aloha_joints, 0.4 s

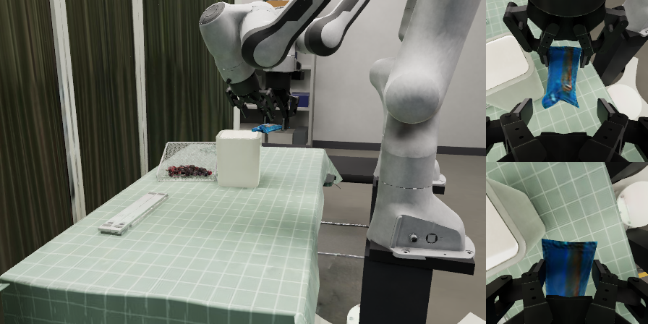R joints 50 -14 -17 -148 -6 136 100, 360 -12 216, 3 1 -100, -96 28 -2, 52. L joints -6 -13 -1 -145 -43 116 79, 386 80 257, -17 -60 -79, -96 27 0, 75. Camera 59 1199 446, 31 -91 -27, -95 -32 0
[-0.101, -0.233, -0.009, -2.523, -0.747, 2.026, 1.384, 0.88, 0.872, -0.250, -0.290, -2.588, -0.111, 2.374, 1.740, 0.61]

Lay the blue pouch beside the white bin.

[-0.101, -0.233, -0.009, -2.523, -0.747, 2.026, 1.384, 0.88, 0.890, -0.227, -0.305, -2.554, -0.094, 2.333, 1.716, 0.47]
